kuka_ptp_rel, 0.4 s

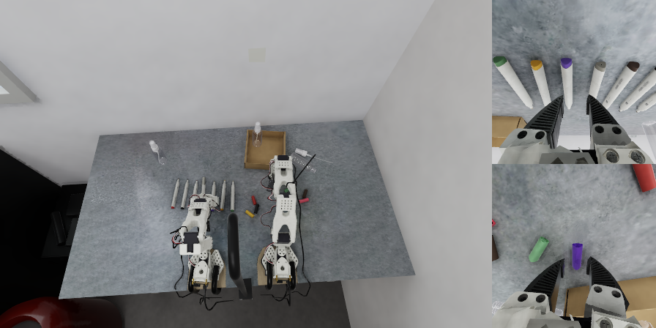R joints 1 45 -32 81 75, 257 -127 28, -2 1 -100, 37 93 0, 24. L joints -5 -18 57 29 92, 190 114 40, 41 -2 -91, 3 100 -1, 24. Camera -135 -18 891, 48 0 -88, -4 -100 -2

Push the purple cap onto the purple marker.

R: PTP_REL {A1 -0.04, A2 -0.23, A3 0.71, A4 -0.47, A5 -0.05}
R: GRIP(24.3)
L: PTP_REL {A1 1.01, A2 1.07, A3 -0.29, A4 0.20, A5 1.21}
L: GRIP(23.9)
